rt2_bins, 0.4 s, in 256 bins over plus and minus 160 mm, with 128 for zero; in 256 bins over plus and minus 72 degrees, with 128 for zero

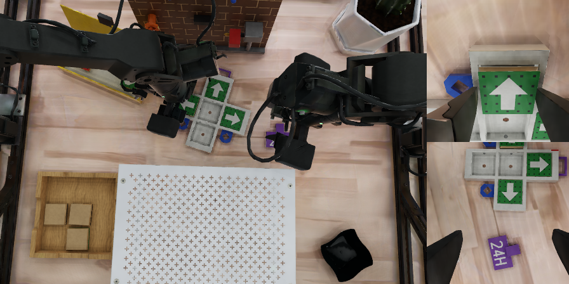R 18 -126 152, 5 43 -90, 98 -21 -5, 75. L 73 54 31, -5 -19 -98, 96 -27 0, 46. Camera -116 -12 742, 14 0 -99, 3 -100 0

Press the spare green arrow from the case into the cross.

0 128 128 128 128 128 128 12 128 129 127 129 128 128 61
